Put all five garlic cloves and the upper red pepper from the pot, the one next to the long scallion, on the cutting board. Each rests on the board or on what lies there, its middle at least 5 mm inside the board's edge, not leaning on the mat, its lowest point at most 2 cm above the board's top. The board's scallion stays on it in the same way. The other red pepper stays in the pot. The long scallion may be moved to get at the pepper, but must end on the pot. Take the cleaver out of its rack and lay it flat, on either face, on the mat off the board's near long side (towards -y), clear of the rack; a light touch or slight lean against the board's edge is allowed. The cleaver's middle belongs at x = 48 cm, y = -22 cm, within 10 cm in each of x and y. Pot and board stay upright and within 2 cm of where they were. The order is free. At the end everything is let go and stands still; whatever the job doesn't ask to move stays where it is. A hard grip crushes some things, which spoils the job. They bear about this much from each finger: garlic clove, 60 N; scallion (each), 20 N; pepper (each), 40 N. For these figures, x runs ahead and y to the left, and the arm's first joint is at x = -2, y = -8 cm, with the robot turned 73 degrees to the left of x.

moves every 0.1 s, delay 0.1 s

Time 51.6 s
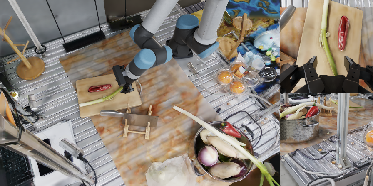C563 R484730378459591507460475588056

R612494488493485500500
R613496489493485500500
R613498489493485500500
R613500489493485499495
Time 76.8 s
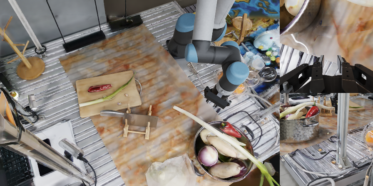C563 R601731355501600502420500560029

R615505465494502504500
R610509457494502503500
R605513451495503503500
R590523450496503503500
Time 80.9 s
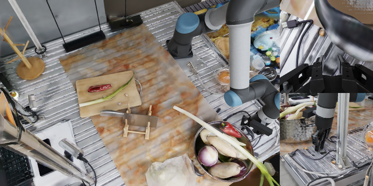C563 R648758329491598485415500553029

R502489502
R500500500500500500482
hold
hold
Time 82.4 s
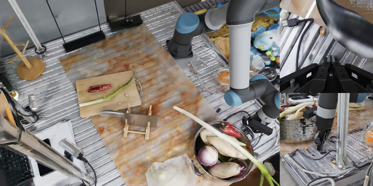C563 R649758329491598484415500553001

R500500500500500500500
hold
R500499500
R499504501500500500494
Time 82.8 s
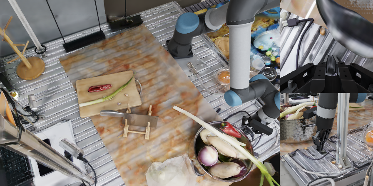C563 R649758329491598485415500553013

R500504500500500500490
R499503500500500500490
R499503500500500500490
R500499500
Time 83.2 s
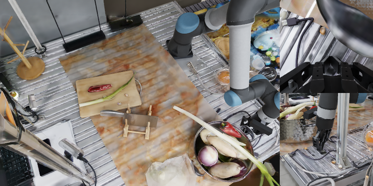C563 R649759329491598484415501553008

hold
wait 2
R499495500500500500514
R499491500500500500508
R500485501500500500510
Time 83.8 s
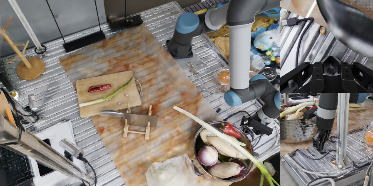C563 R649758329491598484415500553008

R500479501500500500510
R500475501
R500478500
R500482499
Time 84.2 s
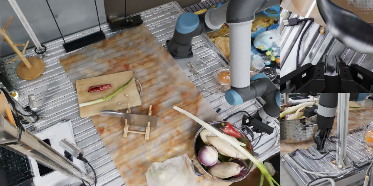C563 R649756330490598485415500553018

R501486498
R501489497
R501491497
R501492497
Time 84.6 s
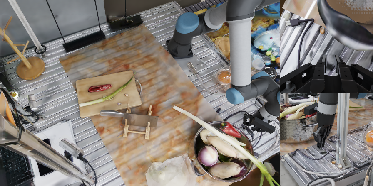C563 R649754330490598485415500552018

R500494498
R500497498
hold
hold
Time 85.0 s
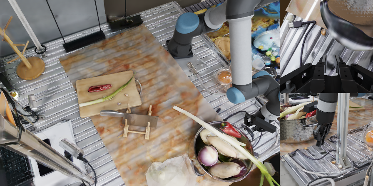C563 R649752330491598484415500553018

hold
hold
R499502500
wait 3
R499502501
R500502501
R500501499501504501500
R501500497502509501500
R503498492504519503500
R505495488506528504500
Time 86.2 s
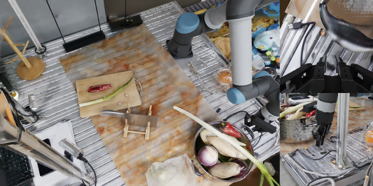C563 R649752329490598485417500555018

R508493483508539505505
R510491480510547506505
R510490476509553508508
R510490474507557510508
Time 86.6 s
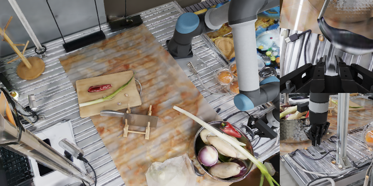C563 R650751325484599495436493577020

R507490472504558516508
R505490471502557521507
R503491471499555526507
R501492472497553530507
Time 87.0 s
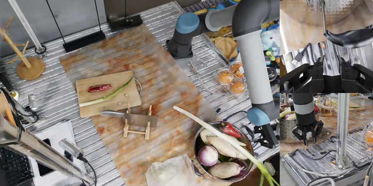C563 R651749318474596511480484597028

R500493477493547531505
R499495482490542531505
R499496488490532526500
R500497492490524521500
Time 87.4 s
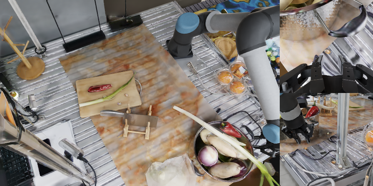C563 R651747312457588522525488596033

R501498496493515514500
R501499498496509509500
R502499500498505505500
R502499500499502503500
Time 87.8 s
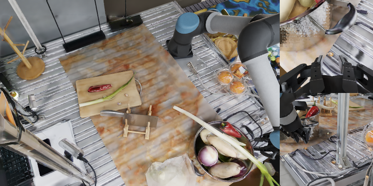C563 R650747310449583524541498591034

R502499501
R503499501
R503500501
R502500501
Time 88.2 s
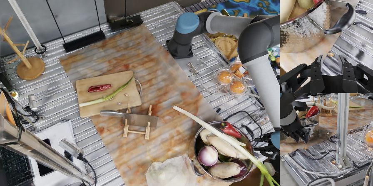C563 R650747310448582525542500591034

hold
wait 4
R496505502
R492509504
R485517507
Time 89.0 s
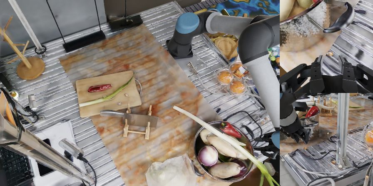C563 R651747310447582524542500591034

R479523509
R478523508
R479522507
R483518505
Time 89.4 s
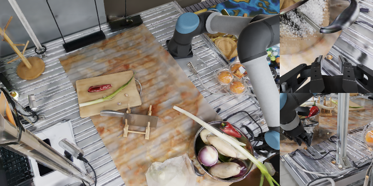C563 R647753313447581525542499591034

R488514503
R492509501
R494504500
R496501499
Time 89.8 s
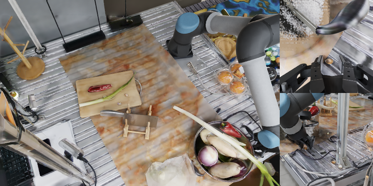C563 R644757314447581525542499591034

R497500499
R497500499500501500465
R497500499500501500465
R500495498500501500465
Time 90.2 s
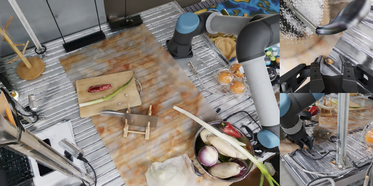C563 R644757314448582524541500591035

R503491497
R500500500500500500477
R500500500500500500484
R499502501500500500484
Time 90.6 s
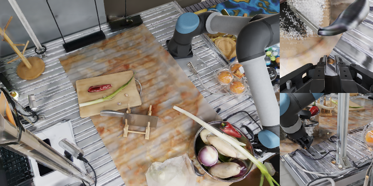C563 R644757313448582524542500591016

R499502501500500500484
hold
hold
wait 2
R500500500500500500514
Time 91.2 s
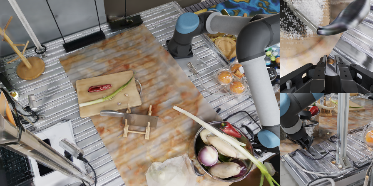C563 R644757314448582524542500591016

R500500500500500500511
R500499499500500500511
R500499499500500500511
R500499499500500500506
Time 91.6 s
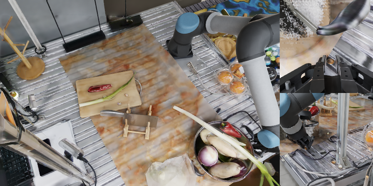C563 R644757314448582524542500591024

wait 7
R499502501
R498502501
R498503502
R497503502
R497503502
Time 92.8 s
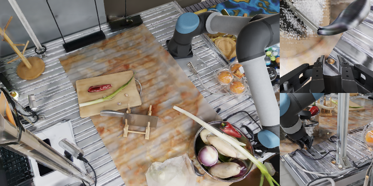C563 R644757314448582524541500591027

R497502502
R498501502
R498501502
R498501502
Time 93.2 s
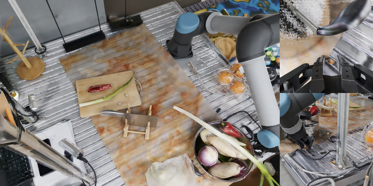C563 R644757314448582524541500591027

R498501502
R498501502
R498501502
R498501502
R498501502
R498501502
R498501502
R498501502
R498501502
R498500502
R498499502
R497499502
R496499502
R496499502
R496499502
R496499502
R497499502
R497499502
R498499501
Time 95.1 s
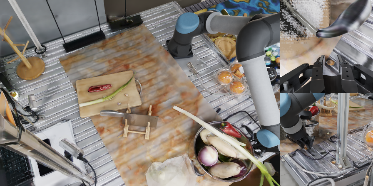C563 R643757314447582524541500591027

R498499501
R499499501
R499499501
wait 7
R499499500500501500473
R499499500500501500473
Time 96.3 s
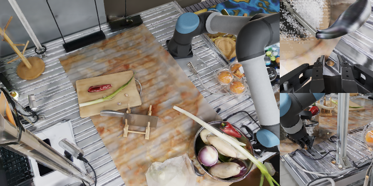C563 R643757314447582524541500591027

R499499500500501500473
hold
R500499501500500500484
R500499501500500500484
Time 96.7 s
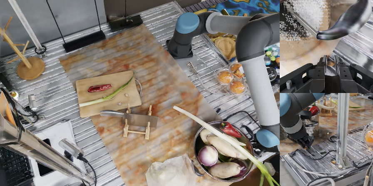C563 R643757314447582524542500591016

R500499501500500500484
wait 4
R502494499
R505489498
R508484496
R511481494
R514479493
R513482494
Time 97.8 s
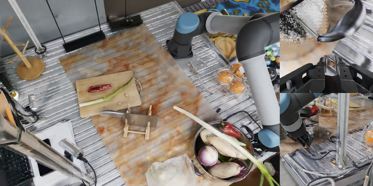C563 R644754314447581525542499591016

R514483494
R515483494
R514486494
R511490496
